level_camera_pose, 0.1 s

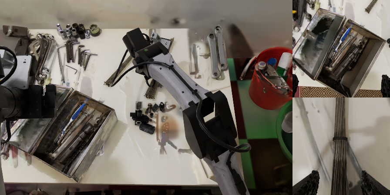R 18 806 530, 20 85 48, 94 -2 -35, 49. L -268 560 282, 0 89 45, 100 -1 2, 94. Camera 855, -2 89 46, 100 3 0
R505702382520585548594498465049 L433640321500589545600499502094

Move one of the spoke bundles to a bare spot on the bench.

R505708385518586547594499466050
